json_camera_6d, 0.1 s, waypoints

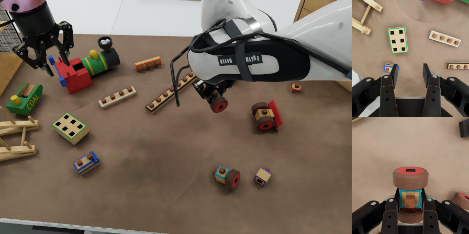R 115 -57 814, 6 59 80, 91 -37 20, 32. L -294 -126 683, 4 61 79, 67 -60 43, 45. Camera 703, -4 -61 -79
{"right": {"position": [0.115, -0.057, 0.814], "rotation": [-0.415, -0.719, 0.558, 0.908, -0.366, 0.205], "gripper": 0.032}, "left": {"position": [-0.294, -0.126, 0.683], "rotation": [-0.738, -0.513, 0.438, 0.673, -0.599, 0.433], "gripper": 0.045}}

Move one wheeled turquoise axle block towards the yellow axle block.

{"right": {"position": [0.085, -0.019, 0.805], "rotation": [-0.197, -0.768, 0.609, 0.979, -0.181, 0.089], "gripper": 0.000}, "left": {"position": [-0.294, -0.126, 0.683], "rotation": [-0.740, -0.510, 0.439, 0.672, -0.597, 0.439], "gripper": 0.045}}
